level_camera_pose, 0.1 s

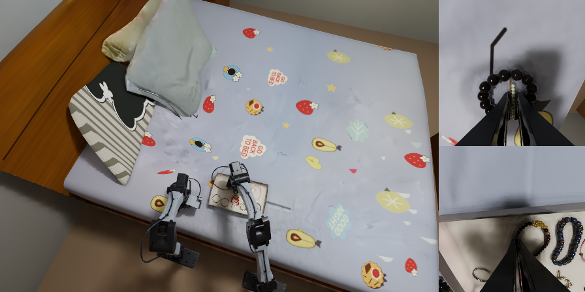R 87 1326 378, -8 99 15, 93 12 -33, 6. L -191 1328 294, 1 100 3, -24 3 -97, 17. Camera 1375, 0 90 43, 100 0 0
R522831345492599515593512467006 L452832323501600503476503403017

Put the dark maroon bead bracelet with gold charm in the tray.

R522831345493598516593512466001 L452832323501600503476503403018
